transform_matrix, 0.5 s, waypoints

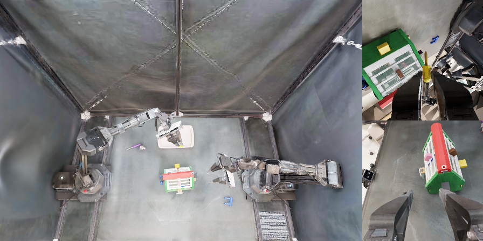R -7 -156 220, -18 81 -55, 97 7 -22, 37. L 164 -12 194, -51 -57 -64, 19 -80 57, 11. Camera -208 8 1243, 44 -2 -90, 0 -100 3
right matrix: 0.146 0.972 -0.183 -0.007 0.580 0.066 0.812 -0.156 0.802 -0.225 -0.554 0.220; gripper: 0.037
left matrix: 0.836 0.194 -0.513 0.164 -0.166 -0.802 -0.574 -0.012 -0.523 0.565 -0.638 0.194; gripper: 0.011

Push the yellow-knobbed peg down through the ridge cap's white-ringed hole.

right matrix: 0.002 0.999 -0.033 0.027 0.482 0.028 0.876 -0.160 0.876 -0.018 -0.482 0.194; gripper: 0.038
left matrix: 0.612 0.351 -0.709 0.079 0.040 -0.909 -0.415 -0.061 -0.790 0.225 -0.570 0.222; gripper: 0.000
